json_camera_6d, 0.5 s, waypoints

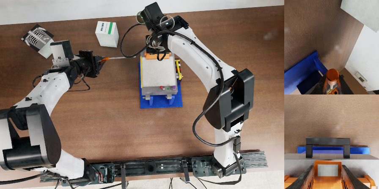R 64 -192 740, 0 -8 100, 100 -2 0, 29. L -162 -147 752, 54 -37 76, -6 -91 -40, 11. Camera 791, -1 -31 -95
{"right": {"position": [0.064, -0.192, 0.740], "rotation": [-0.025, -0.996, -0.082, 1.000, -0.025, -0.004], "gripper": 0.029}, "left": {"position": [-0.162, -0.147, 0.752], "rotation": [-0.840, -0.171, 0.515, -0.060, -0.914, -0.402], "gripper": 0.011}}

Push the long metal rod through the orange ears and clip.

{"right": {"position": [0.064, -0.192, 0.740], "rotation": [-0.025, -0.996, -0.082, 1.000, -0.025, -0.004], "gripper": 0.000}, "left": {"position": [-0.143, -0.161, 0.744], "rotation": [-0.824, -0.234, 0.516, -0.027, -0.893, -0.449], "gripper": 0.000}}
